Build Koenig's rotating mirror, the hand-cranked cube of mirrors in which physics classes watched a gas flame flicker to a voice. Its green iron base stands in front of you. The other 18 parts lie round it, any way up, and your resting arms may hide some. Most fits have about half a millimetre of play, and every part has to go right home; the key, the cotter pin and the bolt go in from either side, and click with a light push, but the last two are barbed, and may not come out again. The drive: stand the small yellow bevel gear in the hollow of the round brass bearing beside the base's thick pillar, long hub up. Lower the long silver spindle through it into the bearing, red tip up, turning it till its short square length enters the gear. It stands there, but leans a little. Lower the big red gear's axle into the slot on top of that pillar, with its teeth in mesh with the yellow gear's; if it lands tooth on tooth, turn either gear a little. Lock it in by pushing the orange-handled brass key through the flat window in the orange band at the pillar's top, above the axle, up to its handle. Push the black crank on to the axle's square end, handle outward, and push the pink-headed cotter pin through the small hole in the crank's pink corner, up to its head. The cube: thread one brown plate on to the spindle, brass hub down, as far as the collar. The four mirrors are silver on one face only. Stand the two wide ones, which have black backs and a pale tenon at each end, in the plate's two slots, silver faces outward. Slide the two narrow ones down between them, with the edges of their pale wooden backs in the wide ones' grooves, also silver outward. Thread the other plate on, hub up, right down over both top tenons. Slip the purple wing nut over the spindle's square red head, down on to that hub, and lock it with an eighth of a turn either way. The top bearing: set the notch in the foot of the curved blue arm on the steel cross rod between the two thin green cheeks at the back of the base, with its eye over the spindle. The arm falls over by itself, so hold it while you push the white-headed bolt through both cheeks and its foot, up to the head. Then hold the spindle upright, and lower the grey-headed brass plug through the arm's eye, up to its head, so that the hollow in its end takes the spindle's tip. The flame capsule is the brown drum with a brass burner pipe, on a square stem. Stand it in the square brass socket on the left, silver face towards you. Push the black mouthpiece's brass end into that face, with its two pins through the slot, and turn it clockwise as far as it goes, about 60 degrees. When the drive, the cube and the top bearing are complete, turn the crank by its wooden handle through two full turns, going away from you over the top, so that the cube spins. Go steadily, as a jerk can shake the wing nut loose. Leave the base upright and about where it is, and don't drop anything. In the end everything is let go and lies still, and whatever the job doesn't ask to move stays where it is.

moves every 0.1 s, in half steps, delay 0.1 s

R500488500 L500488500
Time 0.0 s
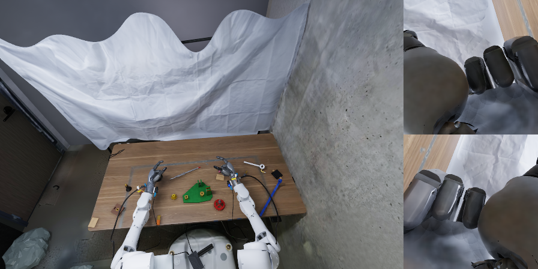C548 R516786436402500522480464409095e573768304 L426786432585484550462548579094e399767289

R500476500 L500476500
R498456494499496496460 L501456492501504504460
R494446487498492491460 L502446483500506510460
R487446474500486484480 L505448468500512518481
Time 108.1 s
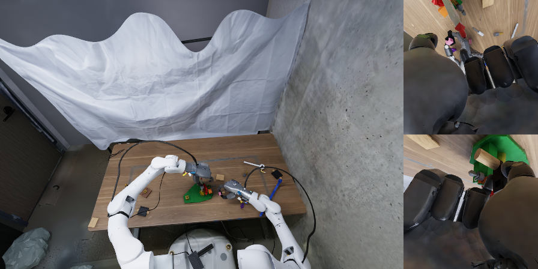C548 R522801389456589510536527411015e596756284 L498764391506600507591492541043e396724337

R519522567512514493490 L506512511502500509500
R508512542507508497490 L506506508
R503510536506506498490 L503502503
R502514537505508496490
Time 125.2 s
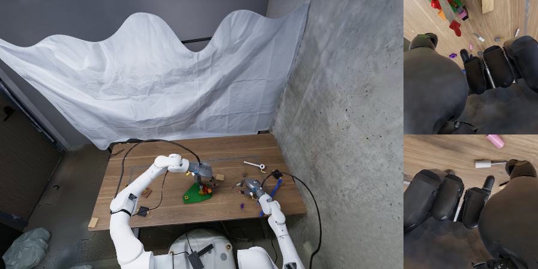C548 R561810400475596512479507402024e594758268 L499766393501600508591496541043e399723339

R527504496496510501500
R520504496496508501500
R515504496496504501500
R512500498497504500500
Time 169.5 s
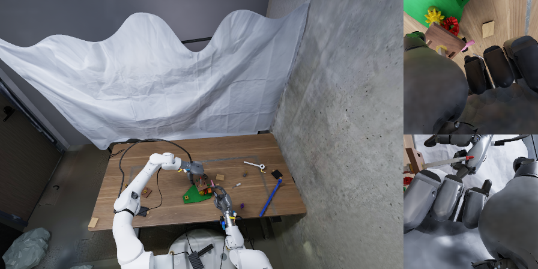C548 R510759373420450533493452412043e567764239 L485779405501600504589498545074e402725340

L433476526512484511500
L435488519509484511500
L435498509509482511500
L432504501510482512500
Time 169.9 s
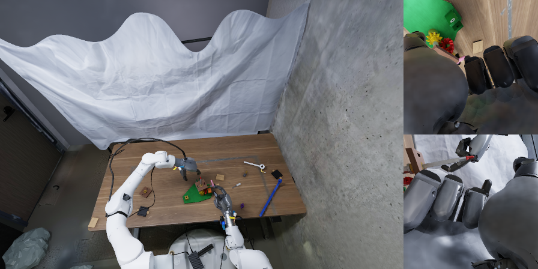C548 R510759373420450533493452412043e567764239 L473775410492599510584501554074e393723336

L426510498510482515500
L428512494510482515500
L430516490511482514500
L430520487511482514500
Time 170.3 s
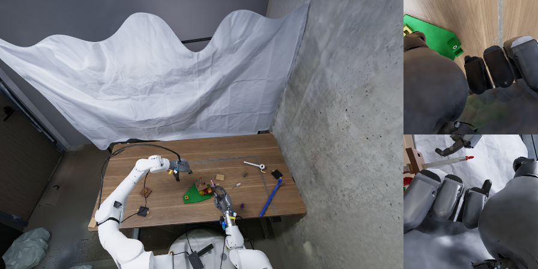C548 R510759373420450533493452412043e567764239 L459776410480597516576505565074e384724327

L432524480510482512500
L433526475509482514500
L433530472509482514500
L461520480506490508500
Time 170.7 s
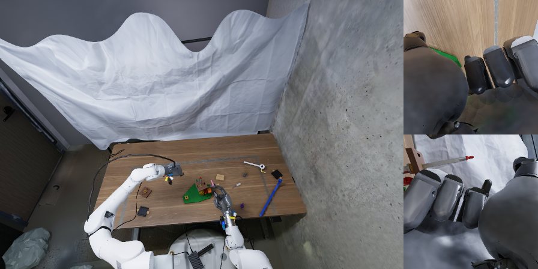C548 R510759373420450533493452412043e567764239 L445781407469593520566506575074e376725317

L463522476505490506500
L454526473508488509500
L438536465509484514500
L466524474503490507500
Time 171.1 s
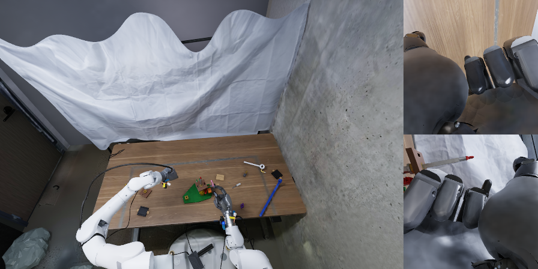C548 R510759373420450533493452412043e567764239 L435785403461589521558506581074e371725308

L468526470503492507500
L458530467508488509500
L446542456506484511500
L471528467502492506500
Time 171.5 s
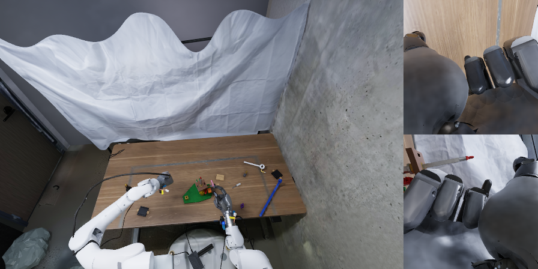C548 R510759373420450533493452412043e567764239 L426790398453586522551506586074e367724299

L472528466502492506500
L463532463506490508500
L452546451506486511500
L473534463502492506500e497508464
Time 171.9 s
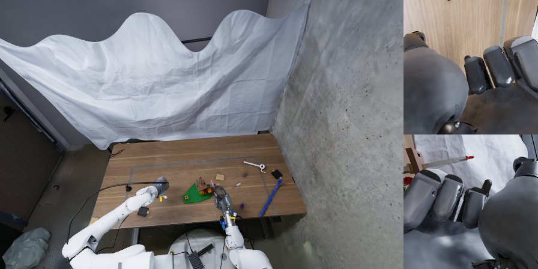C548 R510759373420450533493452412043e567764239 L419796392447582522544504590074e365722292

L477536459499494506500e498508466
L467536460506490508500
L457546447505486509500
L476536458499492506500
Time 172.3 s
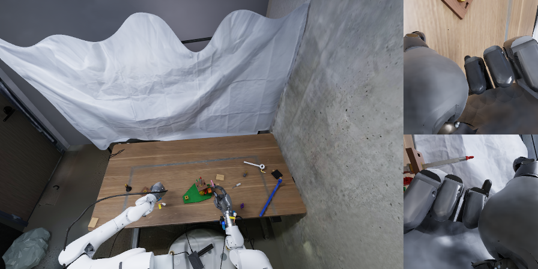C548 R510759373420450533493452412043e567764239 L412802386441578522537502593074e364722285

L477536459499494506500
L470538457505492506500
L465550444503490507500
L479538455499492506500e501512473
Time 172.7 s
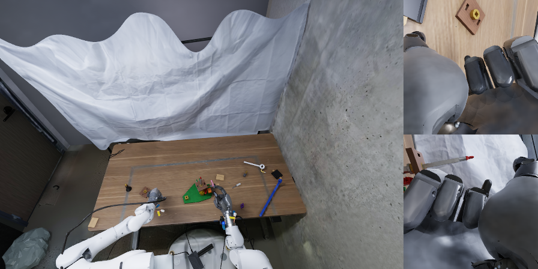C548 R510759373420450533493452412043e567764239 L406808379436574521531501595074e364721280

L484532461498494504500e503514475
L484524471503494503500
L482528468503494503500
L486524473
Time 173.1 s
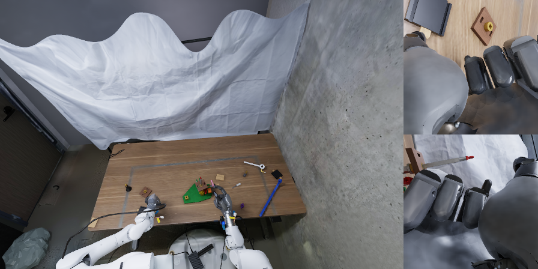C548 R510759373420450533493452412043e567764239 L402813373433572519527500596074e364723276

L490522475498496501500
L489516480
L496510488
L494510489501500502500e505514483
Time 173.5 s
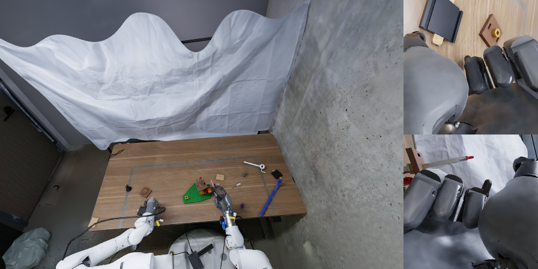C548 R510759373420450533493452412043e567764239 L401817369432572517525500597074e364724274

L492508491e505516481
L495514484498496501500
L494512487
L498508491
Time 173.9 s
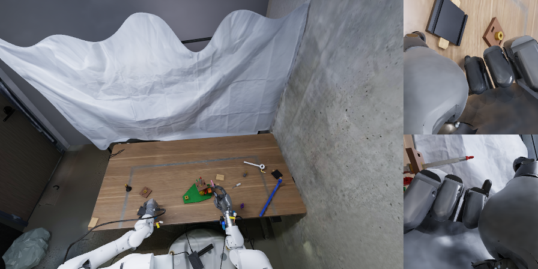C548 R510759373420450533493452412043e567764239 L399818367431571517524500597074e365726272

L496504495
hold
hold
hold
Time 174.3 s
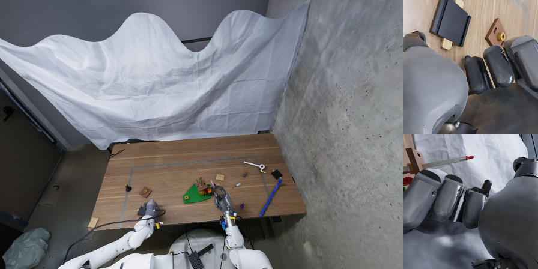C548 R510759373420450533493452412043e567764239 L399819366431571517524500597074e365726271

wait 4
L491500502
L484498505
L469498510503500500500
L463498512
L467500507e498488491
